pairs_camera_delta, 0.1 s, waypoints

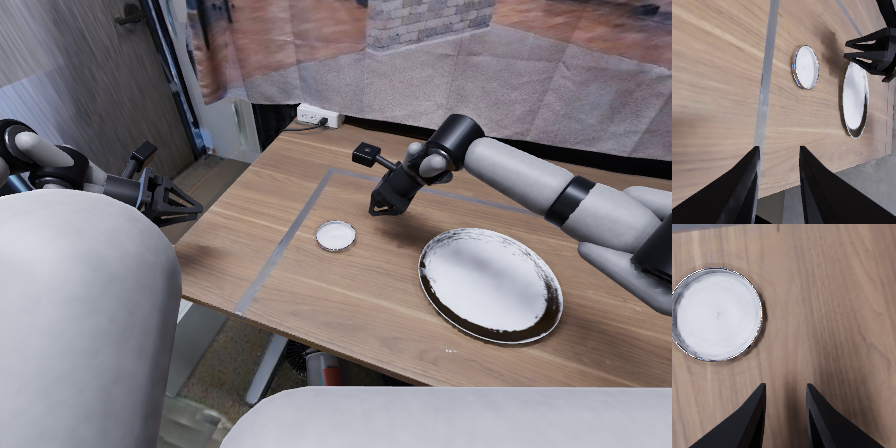R 85 -35 696, -43 43 79, 48 -63 61, 25. L -254 -23 589, 77 20 61, 62 -44 -65, 24. Base. Camera 544, 0 -70 -72

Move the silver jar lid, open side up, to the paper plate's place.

R: position x=-4 y=+4 z=+5 rotation rx=-0.4 ry=-0.1 rz=+0.8 grip=-1 | L: position x=+0 y=+0 z=-1 rotation rx=+0.0 ry=-0.6 rz=+0.4 grip=-1 | base forward=+0 left=+0 turn_left=+0.0
